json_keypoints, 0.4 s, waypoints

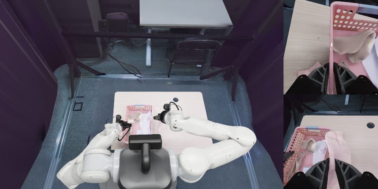R 346 -126 300, 49 21 -85, 16 -98 -15, 9. L 368 115 123, 55 -30 -78, -8 -95 31, 6. Camera -119 32 1367, 51 -3 -86, -1 -100 3
{"right": {"points": [287.7, -151.4, 401.6, 343.9, -112.2, 302.0, 348.6, -140.4, 297.7]}, "left": {"points": [301.9, 150.6, 217.3, 366.6, 102.6, 127.4, 368.6, 127.1, 119.4]}}

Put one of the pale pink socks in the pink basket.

{"right": {"points": [286.2, -123.4, 403.7, 343.0, -87.9, 303.6, 346.3, -107.4, 300.6]}, "left": {"points": [302.7, 150.1, 218.1, 367.6, 105.9, 126.8, 369.1, 124.9, 120.9]}}
